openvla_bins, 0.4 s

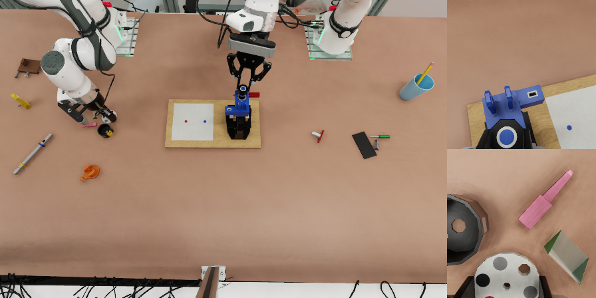R -488 -141 1022, 0 31 95, -79 -59 19, 61. L 66 -203 777, -15 74 66, -96 -25 7, 33. Camera 936, 0 -32 -95

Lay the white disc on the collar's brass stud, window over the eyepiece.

137 115 89 128 121 110 62 128 129 130 126 130 129 0
